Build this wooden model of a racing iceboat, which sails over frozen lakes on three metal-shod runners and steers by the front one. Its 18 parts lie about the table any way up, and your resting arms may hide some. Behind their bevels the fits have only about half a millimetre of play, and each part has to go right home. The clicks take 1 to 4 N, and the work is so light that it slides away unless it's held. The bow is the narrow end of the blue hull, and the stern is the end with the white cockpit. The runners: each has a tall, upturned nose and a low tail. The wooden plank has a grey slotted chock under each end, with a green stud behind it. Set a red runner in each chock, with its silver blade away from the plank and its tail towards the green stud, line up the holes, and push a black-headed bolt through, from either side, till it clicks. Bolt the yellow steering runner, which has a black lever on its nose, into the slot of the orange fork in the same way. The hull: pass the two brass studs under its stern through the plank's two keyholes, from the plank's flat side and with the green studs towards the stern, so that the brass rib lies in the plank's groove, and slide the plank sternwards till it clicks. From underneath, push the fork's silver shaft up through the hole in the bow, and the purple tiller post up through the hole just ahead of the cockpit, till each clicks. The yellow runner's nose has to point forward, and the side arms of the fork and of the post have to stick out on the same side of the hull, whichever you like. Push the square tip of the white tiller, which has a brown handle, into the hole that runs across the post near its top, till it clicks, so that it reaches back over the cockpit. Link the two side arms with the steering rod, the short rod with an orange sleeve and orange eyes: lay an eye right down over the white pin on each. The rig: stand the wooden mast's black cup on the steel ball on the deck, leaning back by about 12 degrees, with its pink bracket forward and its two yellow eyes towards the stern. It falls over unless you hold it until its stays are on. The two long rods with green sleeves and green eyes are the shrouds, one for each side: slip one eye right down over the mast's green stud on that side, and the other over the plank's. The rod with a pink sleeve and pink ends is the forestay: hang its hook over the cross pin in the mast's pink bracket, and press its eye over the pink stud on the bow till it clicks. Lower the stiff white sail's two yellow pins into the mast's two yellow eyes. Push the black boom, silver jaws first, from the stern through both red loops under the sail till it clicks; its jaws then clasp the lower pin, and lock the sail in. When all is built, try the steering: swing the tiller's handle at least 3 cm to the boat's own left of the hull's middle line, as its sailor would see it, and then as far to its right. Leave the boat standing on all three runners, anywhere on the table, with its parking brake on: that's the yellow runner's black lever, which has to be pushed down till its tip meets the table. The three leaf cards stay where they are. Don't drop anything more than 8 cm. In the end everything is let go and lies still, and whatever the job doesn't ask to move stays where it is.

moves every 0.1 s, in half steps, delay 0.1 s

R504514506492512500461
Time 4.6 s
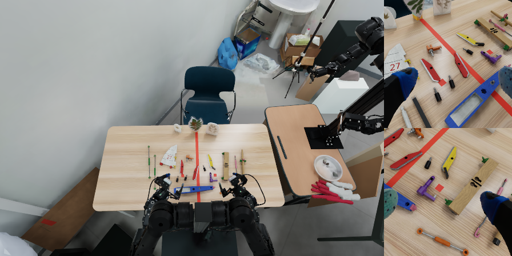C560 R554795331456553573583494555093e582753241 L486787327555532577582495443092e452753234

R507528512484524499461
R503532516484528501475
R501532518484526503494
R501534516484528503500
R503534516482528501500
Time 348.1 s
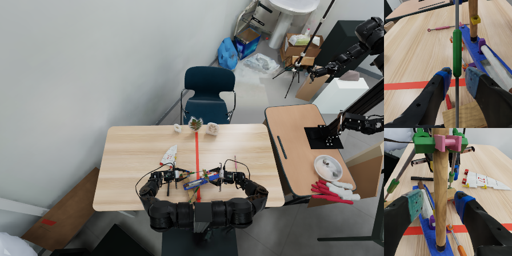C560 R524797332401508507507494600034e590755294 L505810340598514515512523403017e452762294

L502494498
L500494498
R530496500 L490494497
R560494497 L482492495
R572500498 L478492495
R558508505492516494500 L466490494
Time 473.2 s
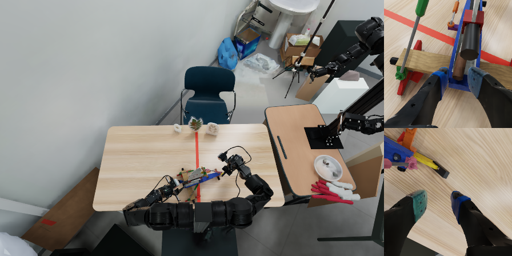C560 R562815348495600507571499570025e592751297 L497819329579540546551497414022e436756274

L491506526
L491506526
L491506528
L491506518
L491506516
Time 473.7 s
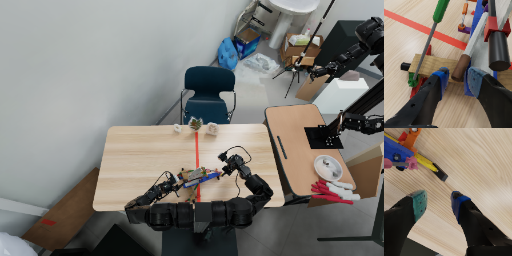C560 R562815348495600507571499570025e592751297 L496819334579540546551498414022e437757277

L493506518
L493506520
L493506520
L493506520
L497502514
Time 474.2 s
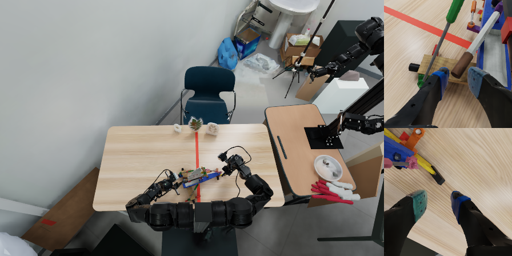C560 R562815348495600507571499570025e592751297 L495820337578541547552498415022e438758278

L500500508
L500498504
L500498504
L500498504
L500498504
L500498504
L500498504
L500498504
L500498504
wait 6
L507498482502500498500
L510494462502500496500
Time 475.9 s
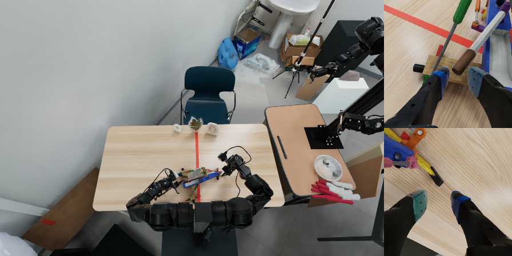C560 R562815348495600507571499570025e592751297 L495820338578541548553499415022e438758278

L511498450
L506502454
L508502456500500500495
L510502456500502500495
L512502455
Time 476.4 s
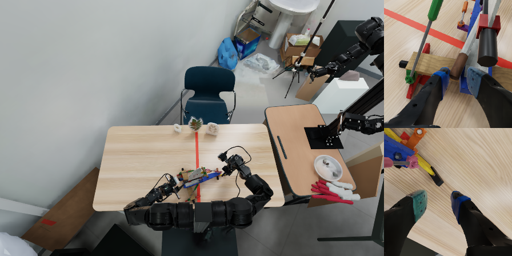C560 R562815348495600507571499570025e592751297 L497819329578539549553500415018e436756274

L514502457
L518502455
L520502457
L512502471
L511502475
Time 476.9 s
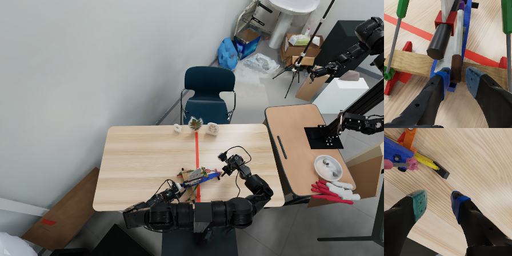C560 R562815348495600507571499570025e592751297 L501819322579538549553499415018e436756270

L511502475
L514502471
L509502478
L507502482
L509504482
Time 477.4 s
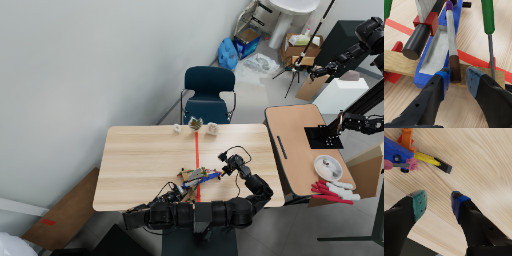C560 R562815348495600507571499570025e592751297 L503819319578538549553500415018e436756269

L511504479
L513502479
L513502481
L511500485
L507500488
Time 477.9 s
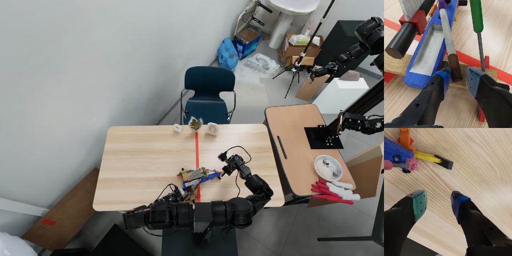C560 R562815348495600507571499570025e592751297 L504819316578539549553500415018e436756268

L505502490
L504502492
L502502492
L502502492
L502502492
L502502492
L502502492
L502502492
L502502492
L502502494
hold
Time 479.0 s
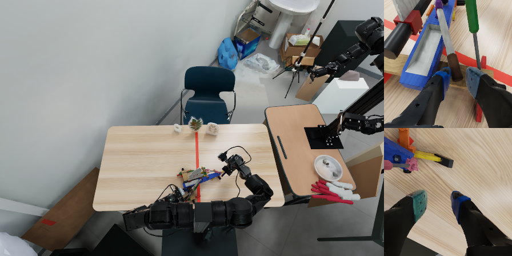C560 R562815348495600507571499570025e592751297 L505820315578539548553500415018e436756268

hold
hold
R500500502502500500474 L491500510
R500500500502500500474 L483500519
R500500500500500498488 L476498529
L474498535
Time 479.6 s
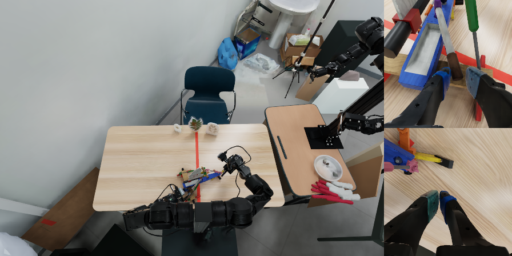C560 R561814349495600508571498571000e592751297 L504820316580539546551498414018e436756269

L474498539
L476498541
R502508500500498500500 L476500543
R500514502502496500500 L476500545
R498518502502496502500 L482502529500498504513
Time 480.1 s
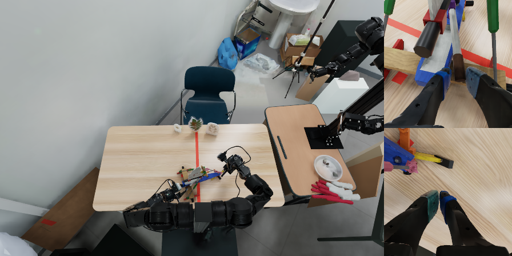C560 R561815349495599509570497572000e591751297 L500819323580538546550498414018e435756271

R496518500502494502500e500498504 L489502511500498504513
R498520500e498498506 L484496499500498502507
R500518502500494500500 L476490493
R500516506 L469488488
R498518504502494502500 L473484489
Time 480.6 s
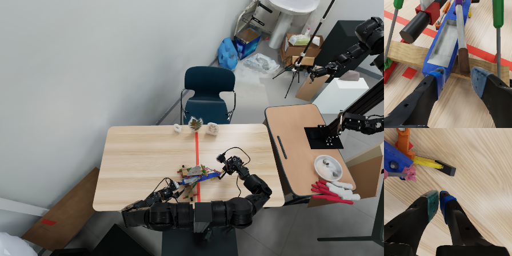C560 R560820349493599509566497575000e591751298 L496819323579540546551498414029e434753271

R498516504 L463476488
R500514500502496500500 L457470488
R498512500 L457474488
R500508500 L478482495
R500504498 L482486495
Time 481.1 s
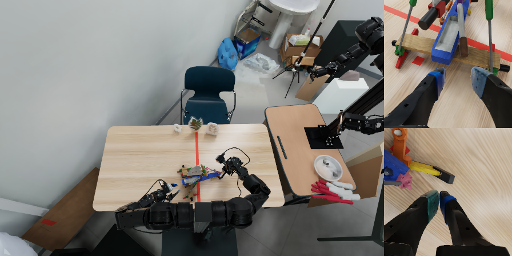C560 R560823350493599511564496577000e590752298 L487814319579540546551499414029e429746269

L480484495
L476486495
L482486499
L486488499
L484488499
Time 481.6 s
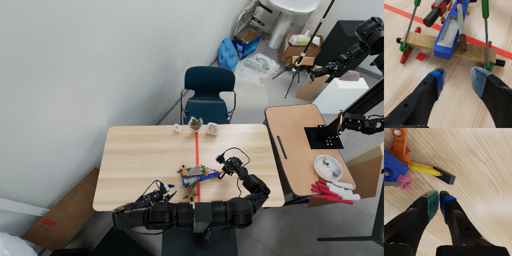C560 R559823350493599511564496577000e589752298 L484811318579540546551499414029e427743268

L484488497
L484488499
L490492501
L494494504
L498496502
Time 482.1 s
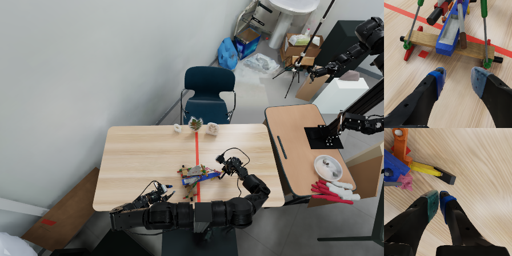C560 R559823350492599511564496577000e589752298 L481810317579540546551499414029e426741267

L498496504
L498496504
L496496506
L496496504
L496496506
L496496506
L496496506
L496496506
L496496504
L498498504
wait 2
R498502506504500506500
R495504510509500513500
R499506510511502515500
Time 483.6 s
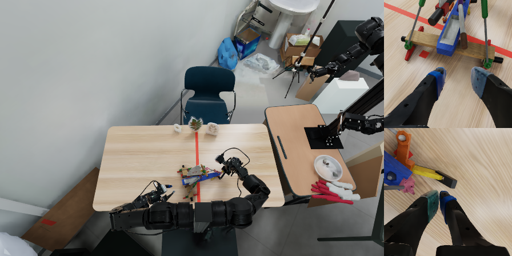C560 R558823351487598514563497578000e590753297 L481809317579540547551499414029e426740267

R501506510511504515500
R501506512511504515500
R501506512511502515500
R504512508506502506500
R506516504
